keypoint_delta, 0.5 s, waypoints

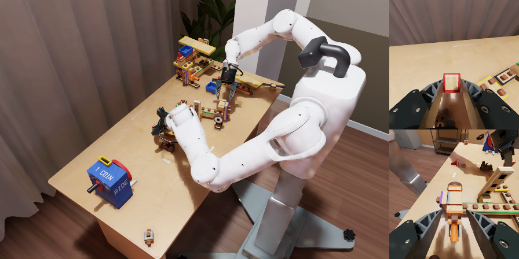R 142 931 1128, -20 73 -66, -96 -1 28, 49. L -180 969 964, -54 70 47, 66 1 75, 31. Camera 1036, 0 71 70, 100 0 0

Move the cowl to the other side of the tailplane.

R500500500505500498496500501 L632511488483501478523502524
